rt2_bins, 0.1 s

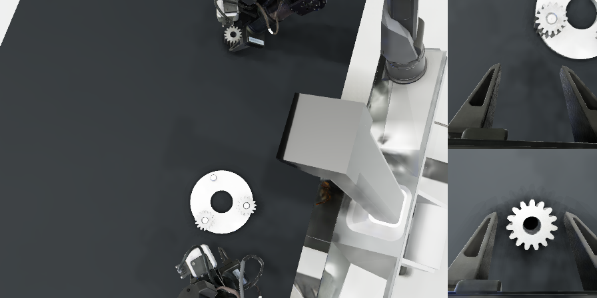R 351 -279 20, 55 19 -81, 34 -94 0, 60. L 256 213 95, 41 -41 -82, -71 -70 -1, 53. Camera 249 129 905, 5 -16 -99, -96 -29 0

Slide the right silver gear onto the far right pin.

0 128 128 128 128 128 128 100 128 128 128 128 128 128 109
